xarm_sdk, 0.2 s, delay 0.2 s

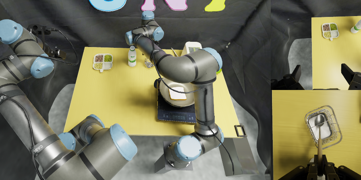R 709 -99 130, -4 0 -100, -99 -9 4, 13. L 376 367 418, 48 -1 -88, -1 -100 0, 88. Camera -177 -27 1035, 52 -1 -85, 2 -100 3
right.set_servo_cartesian([709.1, -99.3, 130.0, 177.6, 0.0, -84.6])
right.set_gripper_position(125)
left.set_servo_cartesian([375.8, 366.9, 418.3, 179.8, -28.4, -0.5])
left.set_gripper_position(850)

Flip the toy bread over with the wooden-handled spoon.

right.set_servo_cartesian([706.4, -83.4, 159.8, 177.6, 0.0, -84.6])
right.set_gripper_position(1)
